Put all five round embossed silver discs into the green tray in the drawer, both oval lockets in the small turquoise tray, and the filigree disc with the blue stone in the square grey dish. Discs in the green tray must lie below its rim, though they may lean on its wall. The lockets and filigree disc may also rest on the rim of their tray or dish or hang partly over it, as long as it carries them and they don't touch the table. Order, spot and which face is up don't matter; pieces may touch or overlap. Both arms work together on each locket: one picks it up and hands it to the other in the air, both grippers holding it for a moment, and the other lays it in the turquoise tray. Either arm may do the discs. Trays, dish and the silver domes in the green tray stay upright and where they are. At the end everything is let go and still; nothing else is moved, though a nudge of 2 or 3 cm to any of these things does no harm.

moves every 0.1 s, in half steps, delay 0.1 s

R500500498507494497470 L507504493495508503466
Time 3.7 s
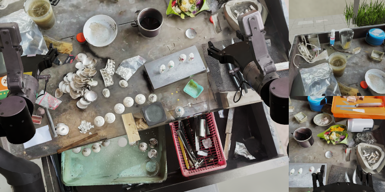C576 R554713337471558576593497537071e608703221 L437714334493558581600501508071e448704207

R501498496513488494469 L517508485491514506466
R504502489520482492479 L525510478486522511477
R505502487525478488495 L532512474483528513494
R507510483525476487500 L528512471483528515500
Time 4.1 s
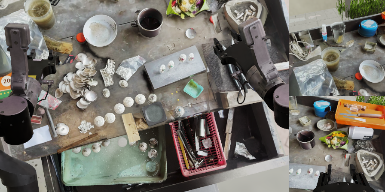C576 R554711337464547581587486547041e616699218 L442717330501566576600507493037e441701207

R505510485525476488500 L530512471483528515500
R507512485525478487500 L532512472483530515500
R509508485527478487500 L530512469481530515500e417436510
R507508485525476488500 L528512469481528515500e411422515
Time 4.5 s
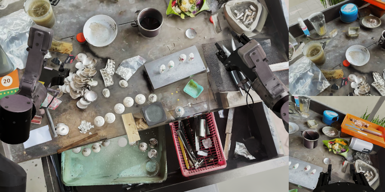C576 R554710335453532582577468556041e627691213 L451720323511575565595512470037e428692208

R509508487525476488500 L518512471482528519500
R511506488527478487500 L524512472482530519500
R509508487527478487500 L526512470482530517500
R507506487525478488500 L524512472482528517500
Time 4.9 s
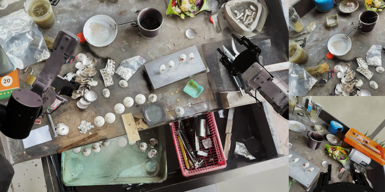C576 R555710332441519579563450559041e633685213 L457723317514585551584517449037e415678213

R508506489525478488500 L526514472483528515500
R508506489527476489500 L524512472483528515500
R508504491527476489500 L526512472483528515500
R506502491527478489500 L526512472481528515500
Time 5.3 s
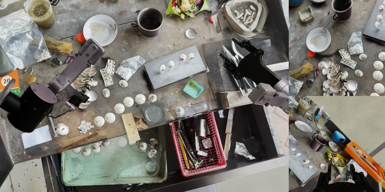C576 R556710330429509570549434558041e636682215 L463727310514592536570517431037e411666220

R505500493529478489500 L528512473481530515500
R505502493529478489500 L529512475483530515500
R507500493527478489500 L531512475483530515500
R505498493527478489500 L532512474483530515500e518446556
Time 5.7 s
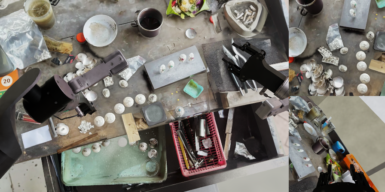C576 R556710327418502558533420549041e636682219 L469730303511597520552511415037e412657230

R505498495529478489500 L531512475483530515500e523444558
R505498495526478491500 L527510477485528515500
R504496499522482492500 L524508480488524512500
R504496501517488495500 L519508485488518508500
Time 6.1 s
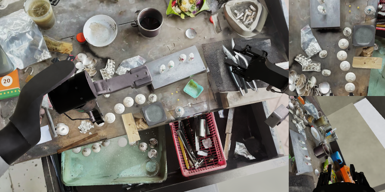C576 R557709325410499544519409537041e635684225 L475732297505600507533505406037e417649240

R502496498519486496500 L514506489491514506500
R503496496520484494500e498498530 L512504490493512507500
R506492501517488495500e504490531 L510504490495510507500
R502498498509492496500 L507502497497506504500e511478514
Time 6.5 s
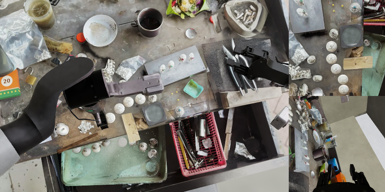C576 R558709324406497534513404526041e633685229 L478734295500600500525500403037e420645245

R503500496515488495500 Le506480509
R502498490526480493500 L497498506
R504490499528480493500e507480550
R505492495528478491500e516466554
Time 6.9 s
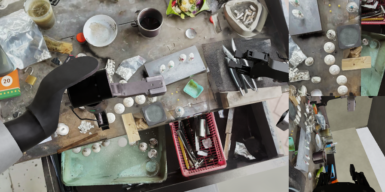C576 R558709322402497522506401513041e633685235 L478734295500600500524500403037e421643246

R507498495522480490500
R502498498518486493500
R502496502509494498500 Le502488502
Re508484512 Le502488502
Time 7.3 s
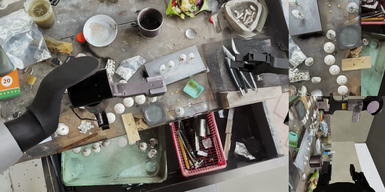C576 R559708321401500511500400500041e634680242 L478734295500600500524500403037e422642246

Re509486508
hold
hold
hold
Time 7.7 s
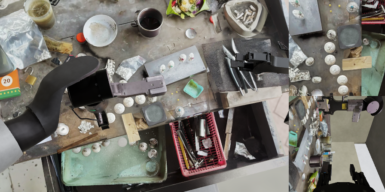C576 R559708321401500511500400500041e635679243 L478734295500600500524500403037e422642247

hold
hold
hold
L509518498
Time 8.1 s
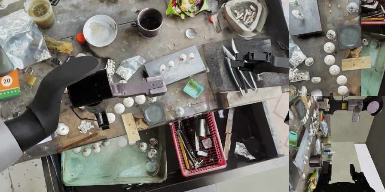C576 R559708321401500511500400500041e635679243 L478734295500600500524500403037e422642247

L515534497
L518536491
L511520494
L507518497
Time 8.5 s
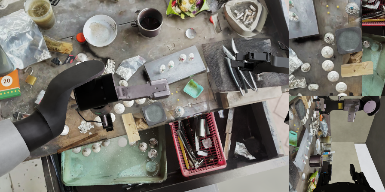C576 R559708321401500511500400500041e635679243 L481739294500600500524500403037e424645248

L502520500
L502520498e507496505
L502516498e507492507
L498514500
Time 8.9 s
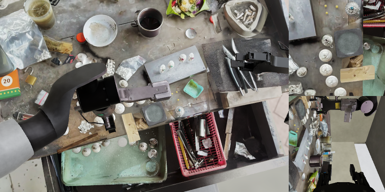C576 R559708321401500511500400500041e635679243 L481743294500600500524500403037e425646249

L500514500
L500516498
L500514498
L500508498
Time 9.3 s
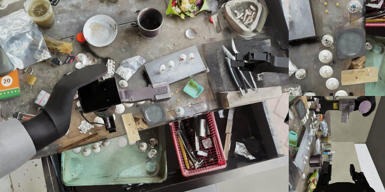C576 R559708321401500511500400500041e635679243 L481745295500600500524500403037e426647249

Le503490505
Le501490504
hold
hold
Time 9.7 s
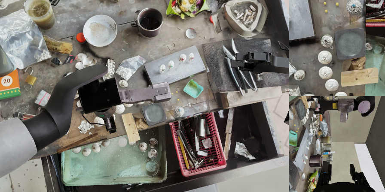C576 R559708321401500511500400500041e635679243 L481746294500600500524500403037e426646250

L498500498500500500464
L500500498500500500464
L500500498500500500473
L500500498500500500473
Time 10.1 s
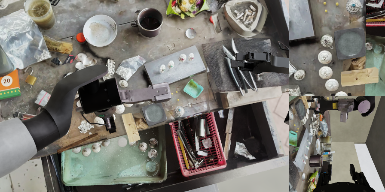C576 R559708321401500511500400500041e635679243 L482746294500600500524500403029e426645250

L500500498500500500473
L498482500
L498462500
L499448504
L501446504
L501468504
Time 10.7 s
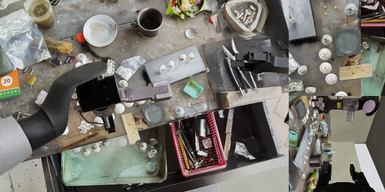C576 R559708321401500511500400500041e635679243 L481737294500600500524500403029e425642249

L499488504e502482502
Le502488502
L499498504
hold
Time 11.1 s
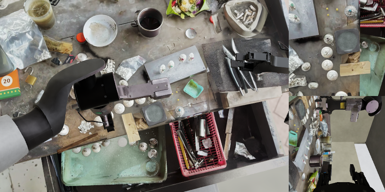C576 R559708321401500511500400500041e635679243 L481736294500600500525500403029e424639249

hold
hold
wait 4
L501500494500510500490
L505500487502520502490
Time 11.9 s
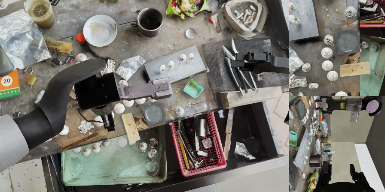C576 R559708321401500511500400500041e635679243 L481736294500600500521500402029e425638250

L506498479501528504490
L507498473501534504490
L505498473503538505490
L508500471501538504490
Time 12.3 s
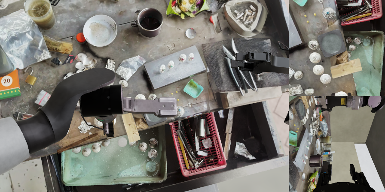C576 R559708321401500511500400500041e635679243 L483736289498600503498503400029e426634250

L508500471501538504490
L508498471501538504490
L506498471501538504490
L505498473503538505490
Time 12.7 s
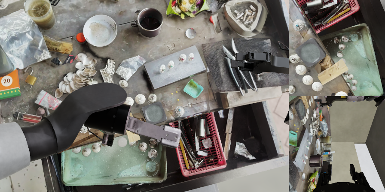C576 R559708321401500511500400500041e635679243 L485736284496600505470503405029e427629251

L506500471503536505490
L508500469501536504490
L508500471501538504490
L508498471501538504490
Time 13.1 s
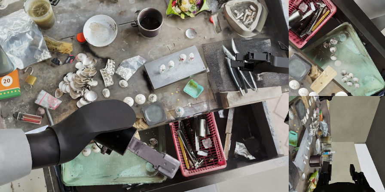C576 R559708321401500511500400500041e635679243 L486736278495600508445504417029e429624251

L508498471501538504490
L507500473501538504490
L505502473502536502490e498498500
L505504474504536503490e496504497
